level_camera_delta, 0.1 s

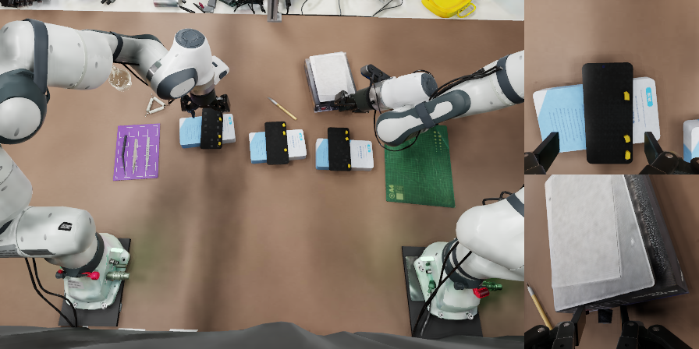R 271 1079 685, -53 79 31, 81 58 -8, 40. L -177 1012 605, -2 100 -1, 100 2 -1, 88. Camera 1118, 0 93 36, 100 0 0

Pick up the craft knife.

R517461477503491469499 L500500500
